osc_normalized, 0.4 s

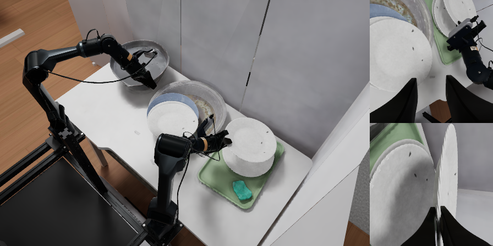R 409 -290 130, 81 -39 -44, 36 -25 90, 5. L 306 34 335, 26 -59 -77, -21 -81 55, 30. Camera -173 -561 1198, 42 37 -83, 66 -75 0

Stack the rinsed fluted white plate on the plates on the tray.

[-0.007, -0.027, -0.071, -0.007, -0.010, -0.008, 1.00, -0.082, -0.008, 0.037, 0.063, -0.038, -0.032, 0.39]
